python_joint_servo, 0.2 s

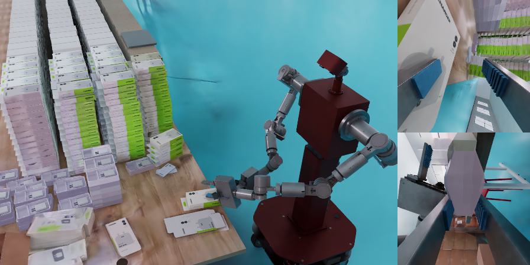R joints 129 -106 4 44 110 49 -151, 507 43 16, 92 40 1, 1 0 -100, 27. L joints -138 -95 134 -41 -86 29 -26, 632 19 74, 50 -78 -36, 19 -31 93, 63. Torso joints 23. Base. Head 0 54. Camera 1156 1297 1339, -29 -77 -56, -94 35 0
right.servo_j([2.244, -1.857, 0.062, 0.762, 1.921, 0.848, -2.636])
right.gripper.move(0.027)
left.servo_j([-2.409, -1.659, 2.333, -0.716, -1.504, 0.501, -0.447])
left.gripper.move(0.063)
torso.move(0.023)
base.move(0.000, 0.000, 0.000)
head.move(0.000, 0.947)

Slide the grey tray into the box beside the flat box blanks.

right.servo_j([2.250, -1.857, 0.060, 0.756, 1.924, 0.847, -2.622])
right.gripper.move(0.022)
left.servo_j([-2.421, -1.648, 2.375, -0.704, -1.566, 0.484, -0.424])
left.gripper.move(0.064)
